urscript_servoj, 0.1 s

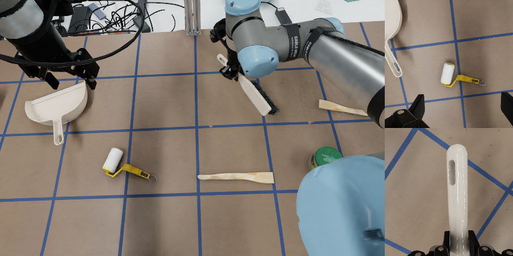R joints 100 -59 82 -118 -97 -23, 675 -147 137, 9 -10 -99, 55 -82 13, 25. L joints -86 -90 -88 -92 88 10, 502 265 359, -6 -4 -100, -9 -99 4, 88. Camera 178 -17 824, 41 4 -91, -2 -100 -5
servoj([1.7526, -1.0256, 1.4336, -2.0680, -1.6900, -0.4072]) # right
rq_move(181) # right
servoj([-1.5057, -1.5791, -1.5384, -1.5979, 1.5376, 0.1821]) # left
rq_move(0) # left

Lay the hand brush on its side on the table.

servoj([1.7998, -1.0165, 1.3998, -2.1181, -1.7653, -0.3307]) # right
rq_move(254) # right
